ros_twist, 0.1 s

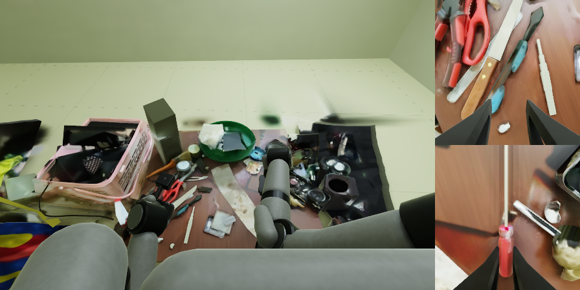R 477 -126 15, 12 7 -99, -18 -98 -9, 12. L 374 223 96, 40 -16 -90, -37 -93 0, 33. Base. Camera 64 58 725, 69 0 -72, 0 -100 0

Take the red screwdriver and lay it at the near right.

right_twist: {linear: {x: 0.031, y: 0.010, z: 0.108}, angular: {x: -0.02, y: -0.07, z: 0.01}}
right_gripper: {position: 0.002}
left_twist: {linear: {x: 0.000, y: 0.000, z: 0.000}, angular: {x: 0.00, y: 0.00, z: 0.00}}
left_gripper: {position: 0.034}
cmd_vel: {linear: {x: 0.000, y: 0.000}, angular: {z: 0.00}}
